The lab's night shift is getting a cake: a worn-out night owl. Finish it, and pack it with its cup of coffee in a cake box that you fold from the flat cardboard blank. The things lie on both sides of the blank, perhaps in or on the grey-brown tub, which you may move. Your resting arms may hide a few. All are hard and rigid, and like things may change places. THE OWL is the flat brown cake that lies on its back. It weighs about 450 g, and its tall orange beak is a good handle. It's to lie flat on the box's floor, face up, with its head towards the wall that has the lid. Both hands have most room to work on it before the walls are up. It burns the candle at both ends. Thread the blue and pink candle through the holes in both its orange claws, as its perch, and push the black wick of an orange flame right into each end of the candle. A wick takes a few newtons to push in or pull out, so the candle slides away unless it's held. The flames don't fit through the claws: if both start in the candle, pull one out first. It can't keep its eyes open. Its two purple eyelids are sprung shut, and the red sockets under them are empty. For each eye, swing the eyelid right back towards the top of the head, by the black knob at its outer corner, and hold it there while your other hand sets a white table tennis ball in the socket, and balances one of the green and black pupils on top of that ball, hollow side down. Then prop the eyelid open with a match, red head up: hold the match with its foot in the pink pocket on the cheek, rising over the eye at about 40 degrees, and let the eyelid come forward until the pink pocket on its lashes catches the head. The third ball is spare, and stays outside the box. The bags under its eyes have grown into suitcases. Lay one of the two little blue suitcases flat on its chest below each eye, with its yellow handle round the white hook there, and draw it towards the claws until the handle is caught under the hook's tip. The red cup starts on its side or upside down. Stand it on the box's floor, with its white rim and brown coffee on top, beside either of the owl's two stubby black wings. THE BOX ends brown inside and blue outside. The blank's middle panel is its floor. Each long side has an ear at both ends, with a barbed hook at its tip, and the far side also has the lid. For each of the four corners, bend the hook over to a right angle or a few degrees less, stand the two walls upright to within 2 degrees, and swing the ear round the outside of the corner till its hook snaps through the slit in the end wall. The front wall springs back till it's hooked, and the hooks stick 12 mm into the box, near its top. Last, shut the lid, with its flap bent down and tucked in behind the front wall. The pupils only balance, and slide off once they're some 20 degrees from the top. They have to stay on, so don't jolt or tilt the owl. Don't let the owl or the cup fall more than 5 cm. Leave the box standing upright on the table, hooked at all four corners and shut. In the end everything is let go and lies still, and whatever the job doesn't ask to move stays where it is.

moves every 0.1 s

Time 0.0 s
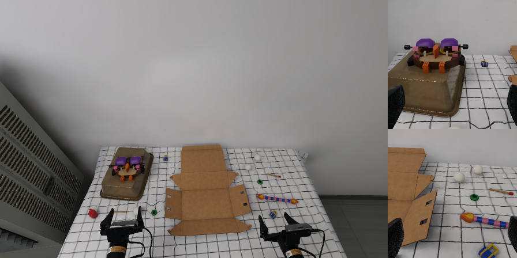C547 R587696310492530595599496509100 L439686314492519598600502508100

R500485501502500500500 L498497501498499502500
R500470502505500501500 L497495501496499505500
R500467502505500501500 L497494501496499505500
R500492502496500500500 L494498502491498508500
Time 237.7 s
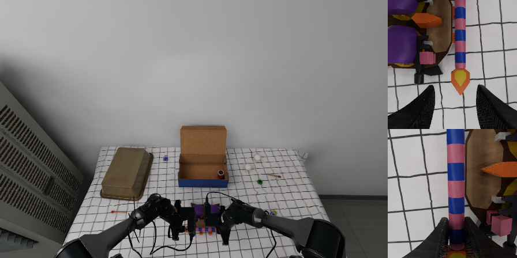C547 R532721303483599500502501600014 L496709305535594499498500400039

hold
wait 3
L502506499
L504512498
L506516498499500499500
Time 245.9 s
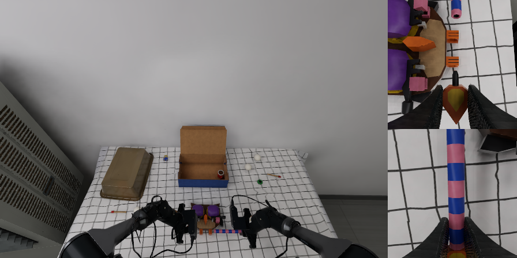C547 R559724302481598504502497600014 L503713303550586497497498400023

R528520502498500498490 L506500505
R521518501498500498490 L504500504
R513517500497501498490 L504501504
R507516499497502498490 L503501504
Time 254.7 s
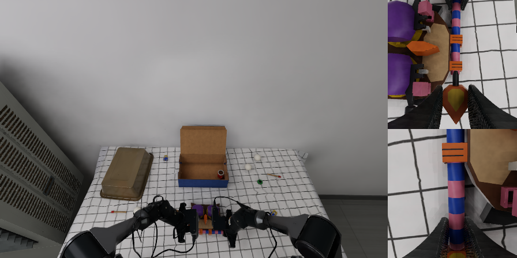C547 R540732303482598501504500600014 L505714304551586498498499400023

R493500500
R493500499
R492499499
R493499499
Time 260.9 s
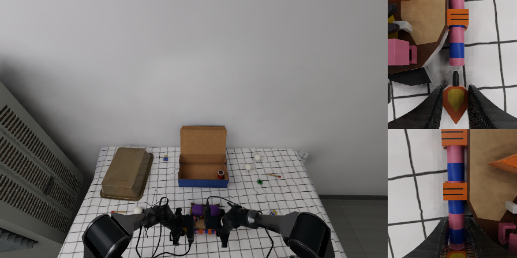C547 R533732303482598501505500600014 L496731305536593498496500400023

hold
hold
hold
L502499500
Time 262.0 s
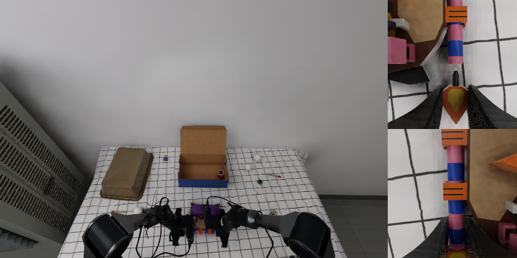C547 R533732303482598501505500600014 L495731304535594498495500400023

L502499501
hold
hold
L501499500
L501499500
L501499500
L501499500
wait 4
L504499501
L506499502
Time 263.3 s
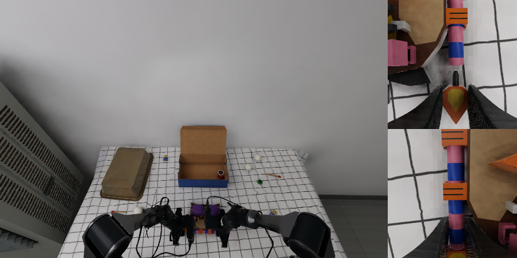C547 R533732303482598501505500600014 L496731305535594498494500400023

L508499501
L507500500
L508500500
L509500501
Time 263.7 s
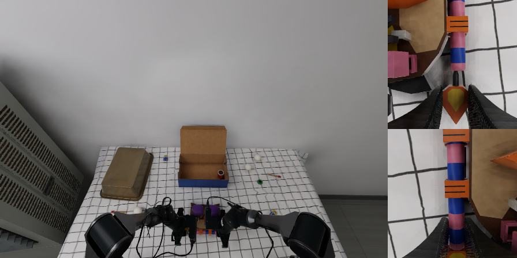C547 R534732303484599500504501600014 L498731304535594498494499400023

L511499501
R498499501 L512499501
R498499501 L513497503
R498499501 L513497503
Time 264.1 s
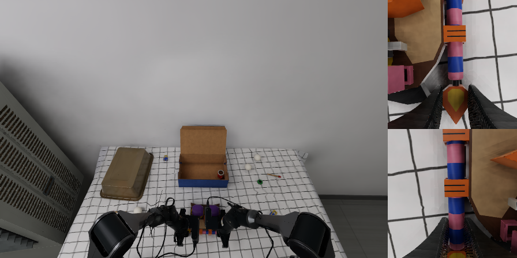C547 R534732303484599500504500600014 L500732304534594496494498400023

R498499501 L512497503
R498499501 L513497503
R498499501 L510497504
R498499501 L509496504
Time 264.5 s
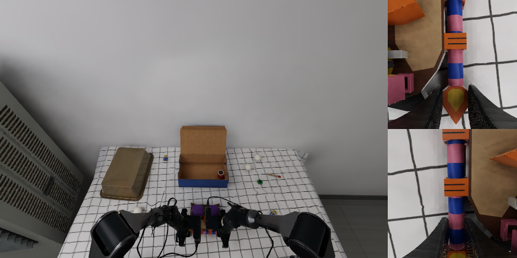C547 R534732303484599500504501600014 L501732304533594497494498400023

R498499501 L508496503502500498490
R498499501 L508496503502500498490
R497499501 L508496503502500498490
R497499501 L508496503
R498499501 L508496503
R498499501 L508496503
R497499501 L508496503502500498490
R498499501 L508496503
R497499501 L508496503
R498499501 L508496503
R497499501 L508496503
R498499501 L508496503
R497499501 L510496503
R498499501 L512496503502500498490
R497499501 L513496503502500498490
R497499501 L515496503502500498490
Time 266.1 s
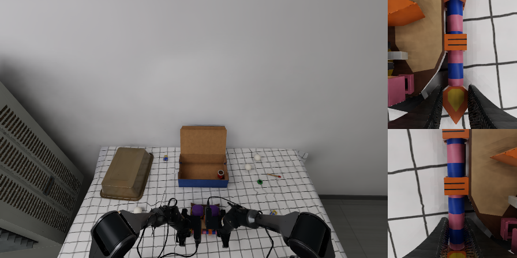C547 R534732303484599500504501600014 L502732304533594497495499400023

R497499501 L514496503
R497499501 L513496503502500498490
R496500501 L513496503502500498490
R496500501 L513496503502500498490
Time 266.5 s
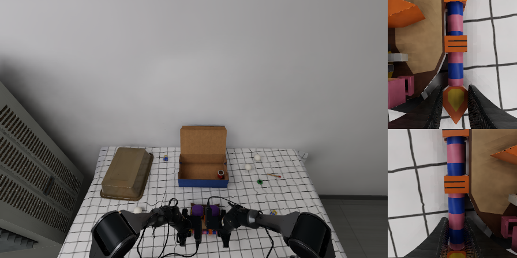C547 R535732303484599500505501600014 L502732304533594497495499400023

R495499502 L512496503502500497490
R496500502 L512496503502500497490
R495500501 L512496503502501497490
R495499502 L512496503502500498490
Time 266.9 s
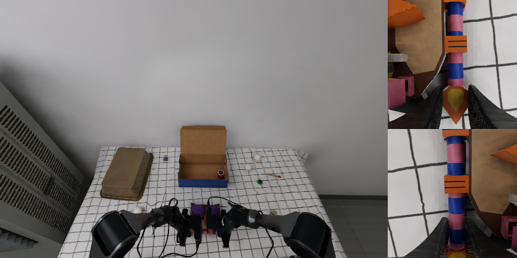C547 R535732303484599500505501600014 L502732304533594497494499400023

R495499502 L512496503
R495500502 L512496503502500497490
R495500502 L512496503502500497490
R495499502 L512496503502500497490
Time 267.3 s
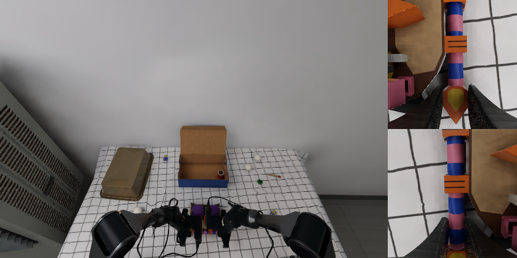C547 R535732303484599500505501600014 L502732304533594497494499400023

R495500501 L512496502
R495500502 L512496502
R495499502 L509496502
R495499502 L507496502
R495500502 L505496502
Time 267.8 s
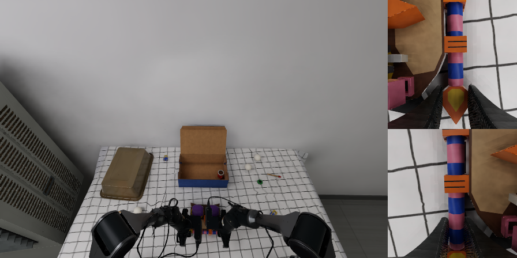C547 R535732303485599499505501600014 L502732304533594497494499400023

R495499502 L503496502
R495499502 L501496503
R495500502 L499496503
R495500502 L500496503
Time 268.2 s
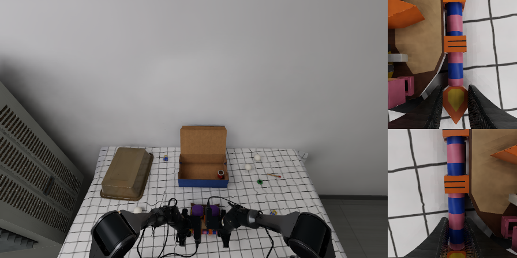C547 R535732303484599500505501600014 L502732304534594497494499400023

R495499502 L500496503
R496500502 L501497503
R496500502 L501496503
R496500502 L501496503
R496500502 L501497503
R496500502 L501497503
R496500502 L501497503
R496499501 L501496503
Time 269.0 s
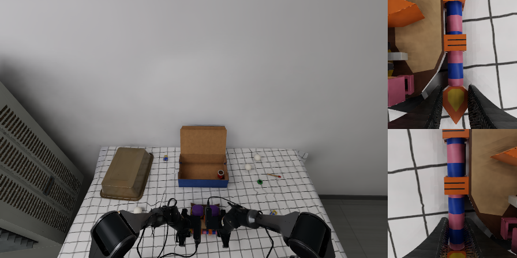C547 R534732303484599500504501600014 L502732304534594497494499400023

R497499501 L501496503
R498499501 L502497503
R498499501 L502497503
R498499501 L502497503
R498499501 L502497504
R498499501 L502497503
R498499501 L502497503
R498499501 L502497503
R498499501 L502497503
R498499501 L502497503
L502497503
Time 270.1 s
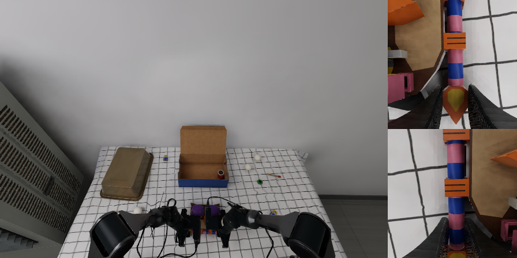C547 R534732303484599500504501600014 L501732304534594498494499400023

R499500501500499501514 L502497503
R499500501500499501507 L502497503
L503498503
R504501499
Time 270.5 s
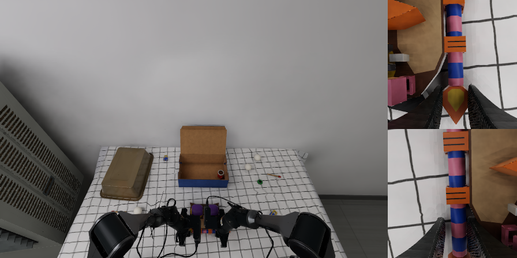C547 R532732303481598501504499600021 L502731304535594498495500400023

R506501499499499497500
R506501499499499497500
R506502498499500497500
R507502498498500497500
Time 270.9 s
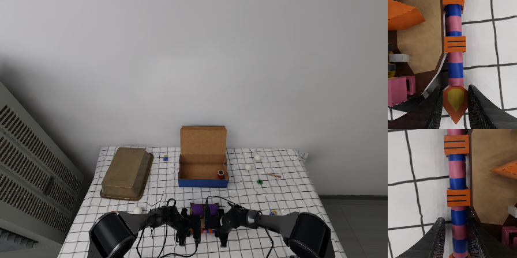C547 R531732303480598502504499600021 L502731304535594499495500400023

R507502498498499497500
R508502498499499497500
R508502498498499497500
R508503498498500497500
R508503497498500497500
R508503497498499497500
R508503497498499497500
R508503497498499497500
R508502497498499497500
R508503497498500497500
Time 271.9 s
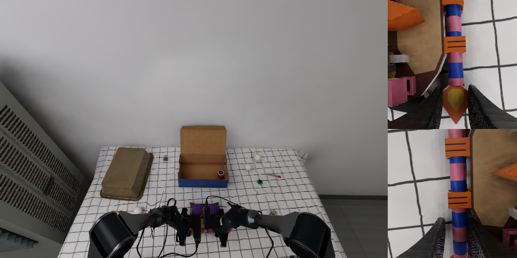C547 R531732304480598502503499600021 L502731304535593499495501400023

R508503497498500497500
R508502497498500497500
R507502497498500497500
R507502497498500497500
R507502497498500497500
R507502497498500497500
R507502497498500497500
R507502497498500497500
R506502498
R505502498
R505502498
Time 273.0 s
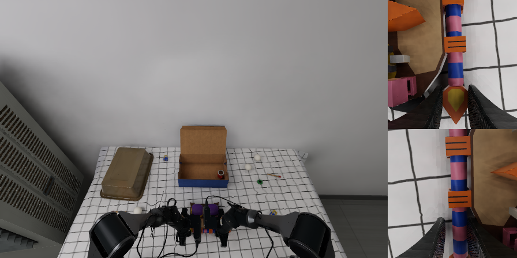C547 R532731303481598501503499600021 L502731304536593499495501400023

R504502498
R504502498
R504502498
R504502498 L497500500
R504502498 L495500500
R504502498 L493500500
R504502498 L492500498
R503502499 L491500498
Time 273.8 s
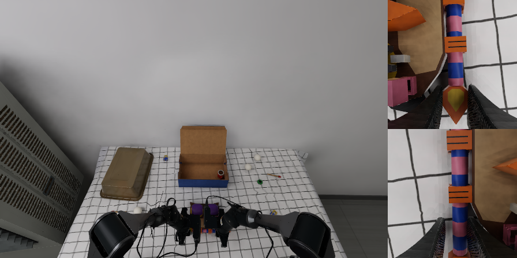C547 R532732303482598501503500600021 L502731305535594499494502400023

R502502499 L490500497
R501501499 L492500496
L493500495
L495500495498499500514
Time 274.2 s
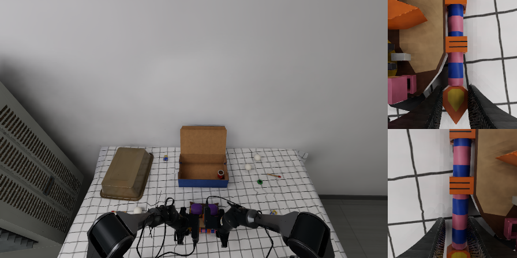C547 R533732303483598500503501600021 L500731306535594500494502400024

L496501495498499500511
L496501495498499500508
L496501495
L495501495
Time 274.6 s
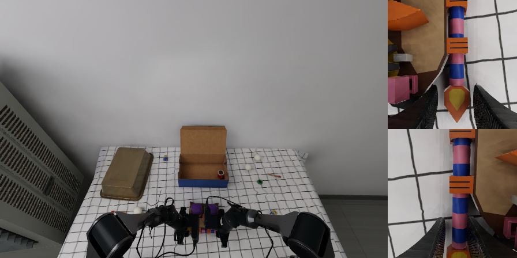C547 R533732303483598500503501600021 L500731306536593500494502400033

L495501495
L496502494
L496502494497499501500
L496502494497499501500
L495502494
L495502495
L496502495
L496502494
L496502494
L495502495
L495502495
L496502495
L496502494
L496502494
L495502495
L495502495
L496502495
L496502494
L496502495
L495502495
L495502495
L496502495
L496502494
L496502494
L496502495
L495502495
L496488495
L496475495
L496474496496493500500
L495482497494487500500
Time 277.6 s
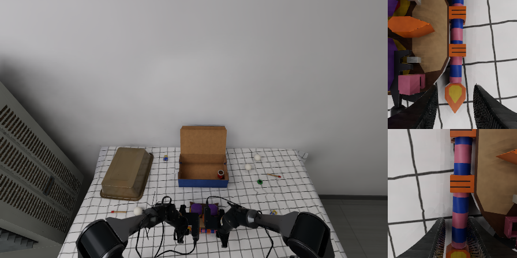C547 R533732303483598500503501600021 L501724306537593500497502400033

L494491498492481499500
L494496499491478498500
L495497500491477498500
L495498500490477498500
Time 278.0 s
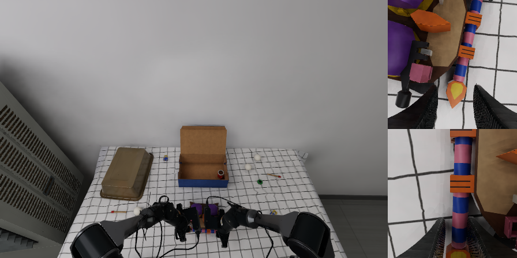C547 R533732303483598500503501600021 L500721307539592502518495402033

L495499499490476497500
L495499499490476497500
L496499499489476497500
L495500499489475497500
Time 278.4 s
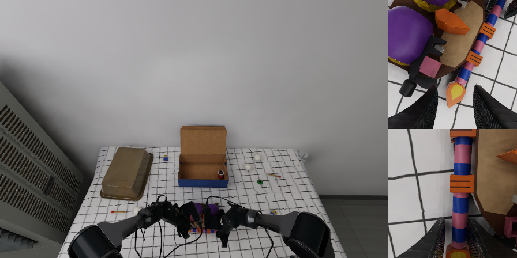C547 R533732303483598500503501600021 L500720308541591504541485410033

L494500499489475497492
L494500499489475497492
L494500499489476497500
L494501499489476497500
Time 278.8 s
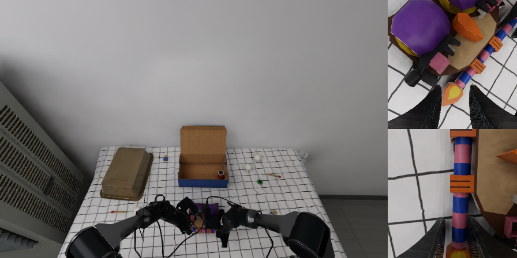C547 R533732303483598500503501600021 L500718309543590505561475425026

L494501499489476497500
L494501499489476497500
L494501500489476496500
L494501501489476496500
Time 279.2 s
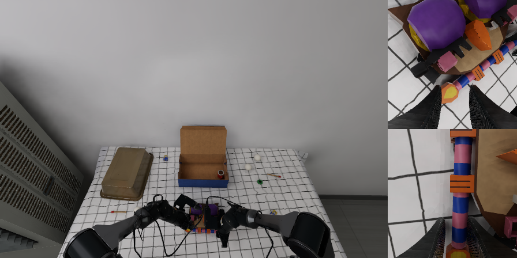C547 R533732303483598500503501600021 L500717310545589506576465445026

L494501501489476496500
L494501501489476497500
L494501501489476497500
L494502501489476497500
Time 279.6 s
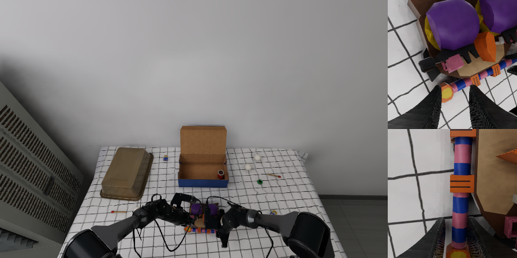C547 R533732303483599500503501600021 L499717311547588508585458469026

L493502502490476496500
L493502502490476496500
L493502501489476496500
L493502501489476496500
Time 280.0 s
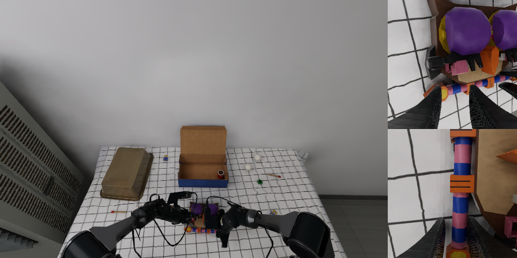C547 R533732303483599500503501600021 L499716312548587510588452495026

L494503500492483498500
L495504499495490499500
L495504498497495500500
L495504498498497501500
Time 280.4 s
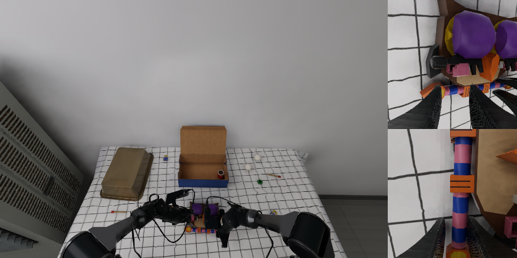C547 R533732303483599500503501600021 L499716313549587511587451506026

L495504498
L495504498
L495504498
L495504498
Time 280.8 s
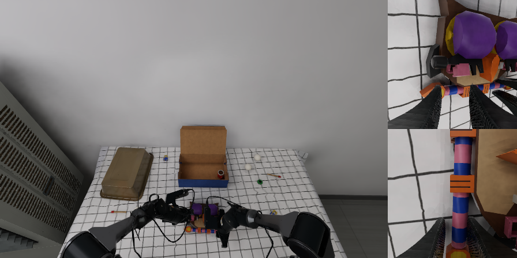C547 R533732303483599500503501600021 L499716313548587511587451507026

L495504498
L495504498
L496504497
L497503498
L498502499
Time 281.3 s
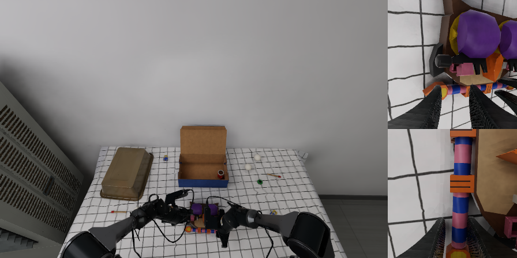C547 R533732303483599500503501600021 L498717313548587510587451508026

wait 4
L498500501497493498500
L498500502494486497500
L498499503491481496500
L499498504490479495500
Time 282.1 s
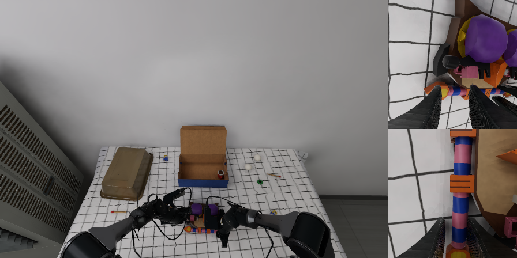C547 R533732303483599500503501600021 L497717313548587511584451523026

L499498504490478495500
L499498504490478495500
L499499504490478495500
L499499504489478495500
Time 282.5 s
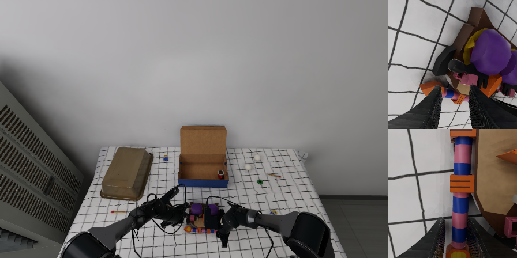C547 R533732303483599500503501600021 L496717314548587513574452547026

L499499504489478494500
L499500504489478494500
L499500503489479494500
L498500503489479495500
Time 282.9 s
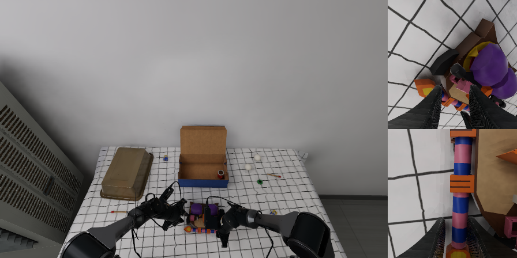C547 R533732303483599500503501600021 L495717316549586515558455568026

L498501503488478495500
L498501503488478495500
L498502503488478495500
L498502503488479495500
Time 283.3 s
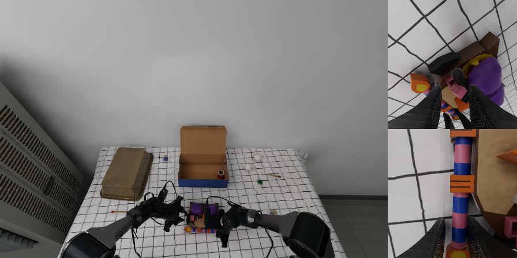C547 R533732303483599500503501600021 L494717317550585516538462584026

L498503503488479495500
L498503503488479494500
L498503503488478494500
L498503503488478494500
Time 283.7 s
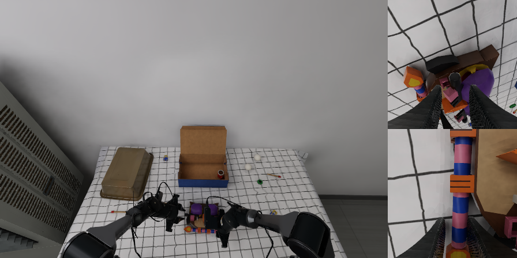C547 R533732303483599500503501600021 L493717318550585518516471594026

L499503502491485496500
L499503500494492498500
L500503499497497499500
L501502499
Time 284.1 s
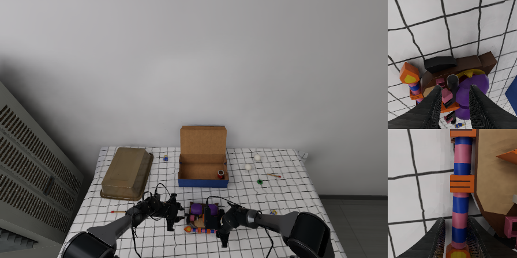C547 R533732303483599500503501600021 L493717319550584518506476597026

L501502498
L501503498
L501503499
L501502499
L501502499
L501502499
L501502499
L501502499
L501502499
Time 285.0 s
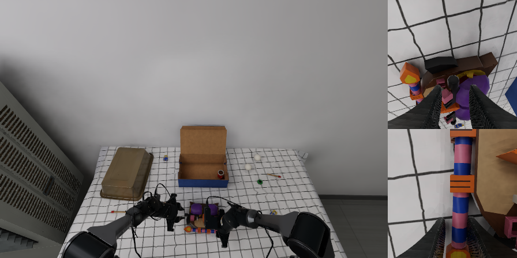C547 R533732303483599500503501600021 L493717319550585518505476597026

L501501499
hold
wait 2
R502486501
R504473503501501501500
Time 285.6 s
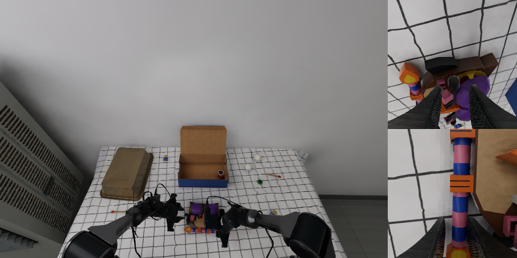C547 R533730303483598500503500600021 L493717319550585518505477597026

R497470504501507500516
R488474505501513500516
R481481505501519500508
R478485504502522500500
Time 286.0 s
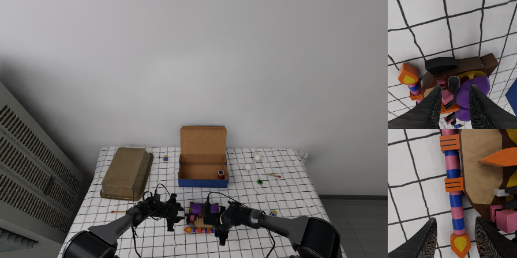C547 R531723303484599503517500598036 L493718319550585518505477597026

R479487504502524500500
R480489505502525500500
R482491504502524500500
R483492504502524501500
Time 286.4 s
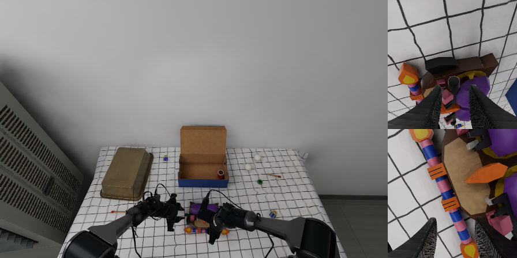C547 R525720305486599509543498590036 L493718319550585518505477597026

R485493504502524501490
R486494505502524501490
R487495505502524501495
R487495505503524502500
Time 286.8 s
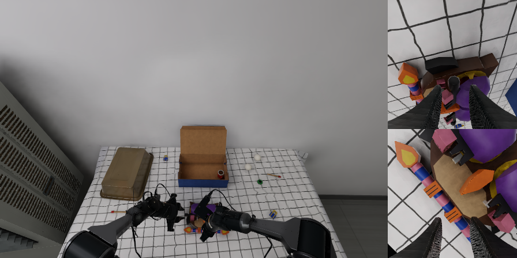C547 R521718306489598515565496575027 L493718319550585518505477597026

R489496505503524502500
R490497506503524502500
R491497507503524502500
R492498506504524502500
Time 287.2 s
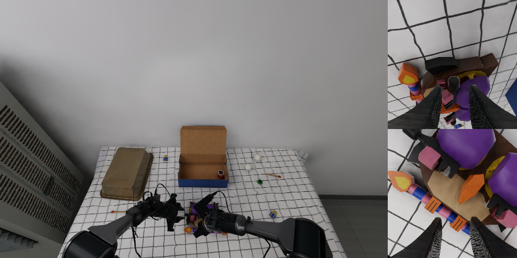C547 R519718307492597521583495555027 L493718319550585518505477597026

R493498507504524503500
R493498507504524503500
R494499508505524503500
R495499508505523503500
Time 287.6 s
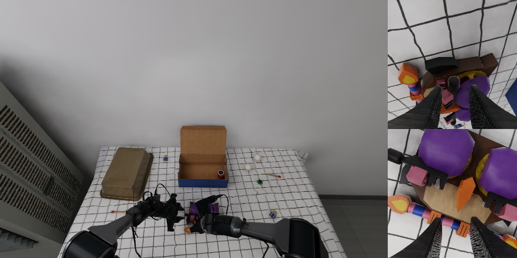C547 R518718309496596527595496531027 L493718319550585518505477597026

R496499509505523504500
R497499509505523504500
R497499510506523504500
R498500510506523505500
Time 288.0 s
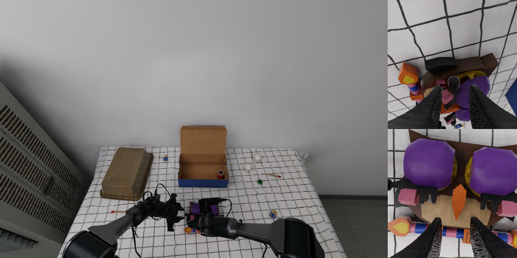C547 R518718311500594533600499505027 L493718319550585518505477597026

R498499507505516503500
R498499505503508502500
R497499502
R497499502
